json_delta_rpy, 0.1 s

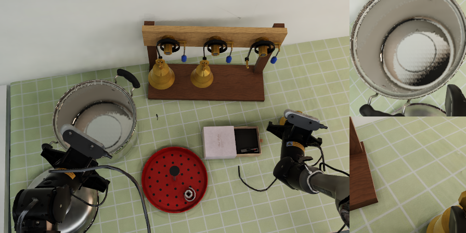R 359 -312 73, 74 -42 -53, -49 -87 0, 11. L 295 234 256, 54 -18 -82, -60 -76 -24, 14. Camera 95 74 987, 33 -5 -94, -15 -99 0

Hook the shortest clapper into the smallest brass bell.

{"right": {"position": {"x": 0.3, "y": 0.7, "z": -0.2}, "rotation": {"roll": 0.1, "pitch": 0.1, "yaw": -0.2}, "grip": 0.00}, "left": {"grip": 0.13}}
